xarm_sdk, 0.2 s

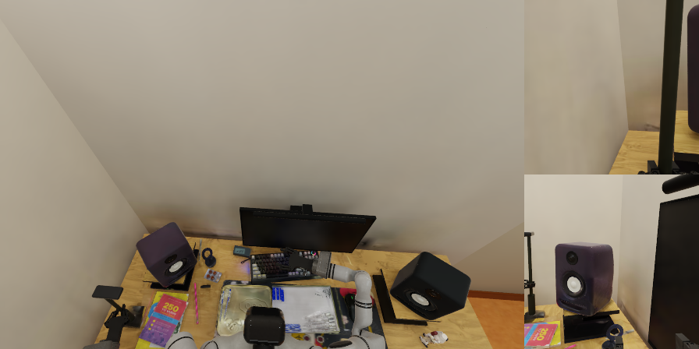R 357 -69 317, 31 92 -23, 95 -31 7, 61. L 166 605 175, 94 27 -21, 26 -96 -9, 14. Camera -59 15 1289, 68 1 -73, 4 -100 2
right.set_servo_cartesian([357.3, -69.1, 316.6, 163.3, -76.1, 88.4])
right.set_gripper_position(834)
left.set_servo_cartesian([165.6, 604.9, 175.4, -156.0, -76.8, -8.4])
left.set_gripper_position(190)

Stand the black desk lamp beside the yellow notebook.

right.set_servo_cartesian([357.3, -69.0, 316.7, 163.3, -76.1, 88.4])
right.set_gripper_position(848)
left.set_servo_cartesian([164.6, 603.1, 170.5, -156.7, -76.2, -7.7])
left.set_gripper_position(733)
